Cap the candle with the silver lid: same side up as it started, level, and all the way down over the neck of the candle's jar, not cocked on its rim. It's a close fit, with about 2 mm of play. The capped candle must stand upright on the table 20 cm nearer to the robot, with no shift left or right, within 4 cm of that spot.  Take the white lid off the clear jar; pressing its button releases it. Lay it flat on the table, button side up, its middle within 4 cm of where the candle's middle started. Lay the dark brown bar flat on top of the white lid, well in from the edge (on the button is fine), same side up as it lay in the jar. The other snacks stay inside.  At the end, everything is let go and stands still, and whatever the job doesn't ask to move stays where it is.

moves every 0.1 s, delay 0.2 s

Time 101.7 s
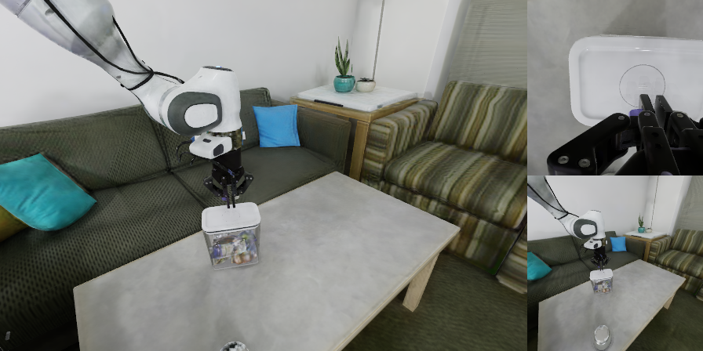C529 R476605398499600501598501519010e411470327

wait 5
R500498500
R499507502
R497516504
R498522504
R500527505
R504526506
R506523507
R507520508
R507517509
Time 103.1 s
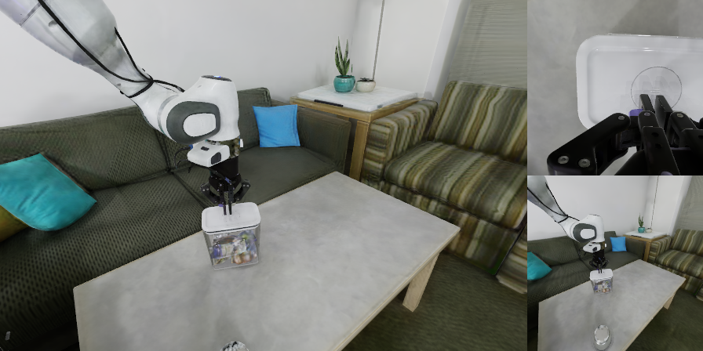C529 R474610397497600500598503519010e412472327

R506516509
R506516509
R506514508
R506512508
R505511508
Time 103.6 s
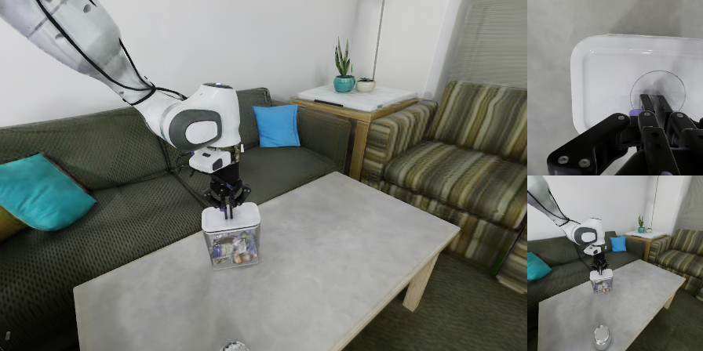C529 R474613397497600500598503520010e413476327

R505511507
R504500506
R504490506
R504490506
R503491505
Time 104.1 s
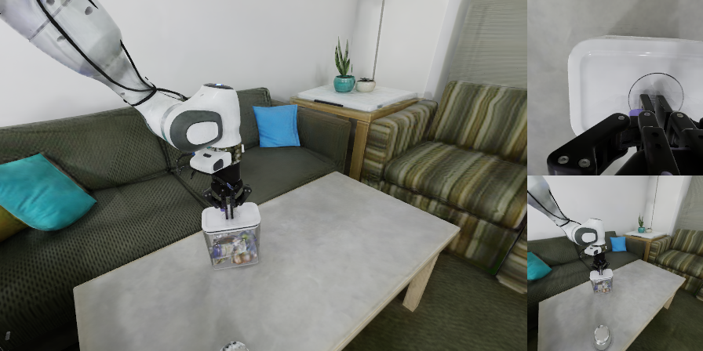C529 R474613398497600500598503520010e413476327

R503493503
R503494502
R503495501499502498540
R502496501499501498540
R502497500499501499540
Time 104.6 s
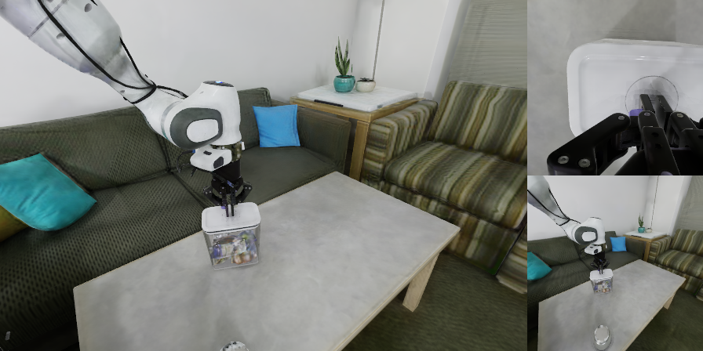C529 R475612399498600501598502519012e413476327

R500498500499500499540
R499499499499500499540
R499500499499500500533
R499501498499500500524
R499501498499500500515
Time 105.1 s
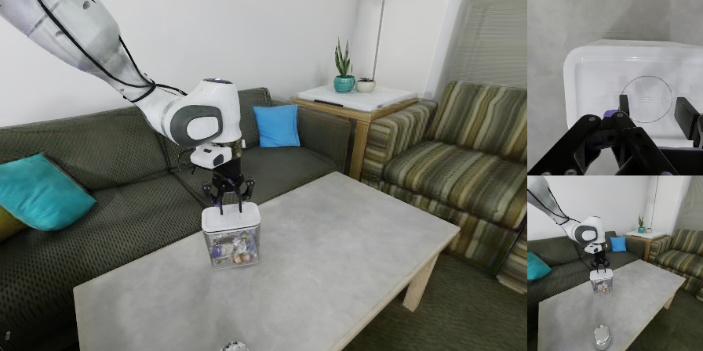C529 R476611400499600501598501518053e413475327

R500501497499500500506
R500501497
R500501497
R500501498
R500501498
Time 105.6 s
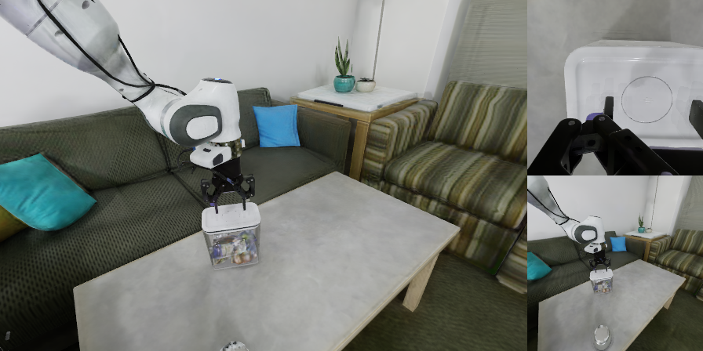C529 R475611400499600501598501518072e412475328

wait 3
R500503500
R500506501
R500508501
R500508501
R501506502
R501504504
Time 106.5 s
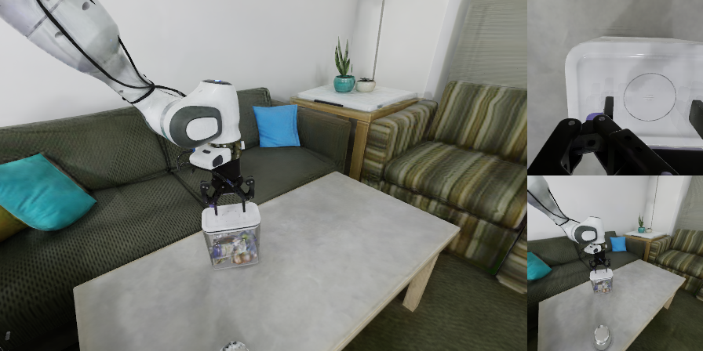C529 R475612398499600500598501518072e412476328

R502502505
R502502505
R502502505
R502502505
R502502504
R502502502
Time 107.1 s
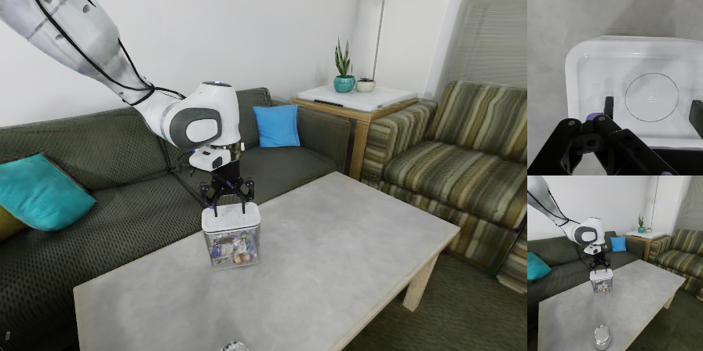C529 R475612398499600500598501518072e412476328

R502501501
R502501500
hold
hold
hold
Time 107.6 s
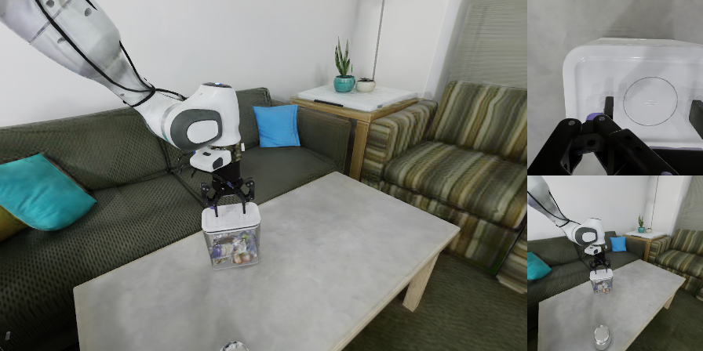C529 R475613399499600500598501518072e412477328

hold
hold
hold
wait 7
R500499499500500500460
R500499499500500500460
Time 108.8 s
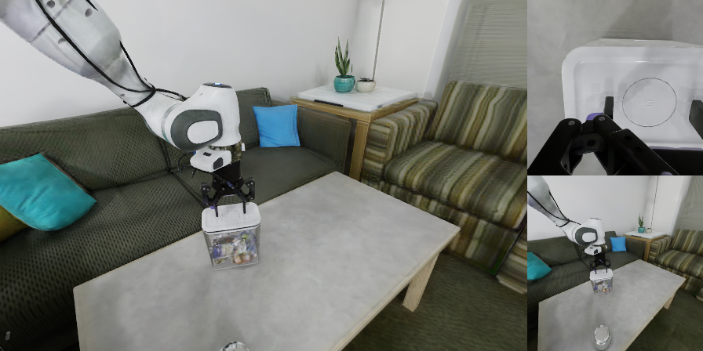C529 R475613399499600500598501518072e413477327

R500499499500500500460
R500499499500500500460
R500499499500500500460
R500499499500500501469
R499499499500500501479
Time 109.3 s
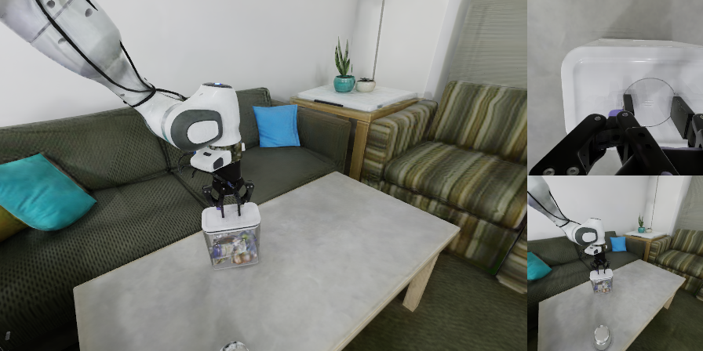C529 R476613399500600501598500518037e413477327

R499499499500499501488
hold
hold
hold
hold
